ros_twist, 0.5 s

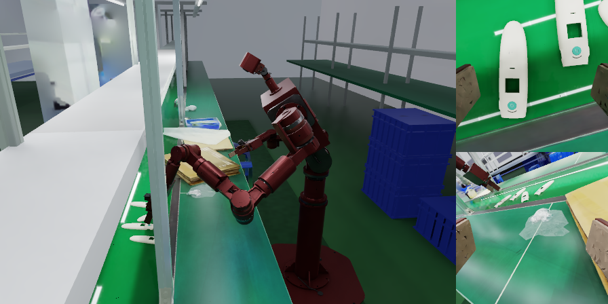R 407 -92 145, 71 67 -22, 55 -72 -42, 74. L 703 454 92, 41 -4 -91, -11 -99 -1, 74. Base. Head 6 60. Camera 342 1568 762, 6 -94 -34, -100 -6 0

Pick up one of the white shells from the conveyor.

right_twist: {linear: {x: 0.000, y: 0.000, z: 0.000}, angular: {x: 0.00, y: 0.00, z: 0.00}}
right_gripper: {position: 0.074}
left_twist: {linear: {x: -0.014, y: 0.048, z: -0.094}, angular: {x: 0.00, y: 0.00, z: -0.03}}
left_gripper: {position: 0.074}
cmd_vel: {linear: {x: 0.001, y: 0.000}, angular: {z: -0.009}}
head: {pan: 0.00, tilt: 0.00}
